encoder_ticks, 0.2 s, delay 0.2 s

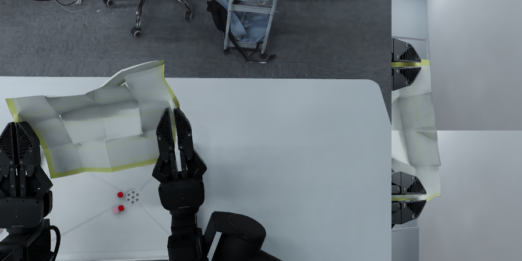R joints -20 -19 64 -94 16 -25 -65, 428 32 315, 74 12 66, 12 -99 5, 10. L joints 25 31 -7 -112 6 -44 27, 402 286 313, 82 1 57, 5 -100 -4, 9. Camera 152 -3 784, 47 0 -88, 0 -100 0
1819,1837,2771,979,2230,1767,1314,10,2330,2398,1970,775,2115,1550,2352,9

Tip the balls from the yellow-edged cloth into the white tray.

1824,1832,2773,966,2217,1780,1320,0,2335,2399,1969,765,2116,1564,2353,0
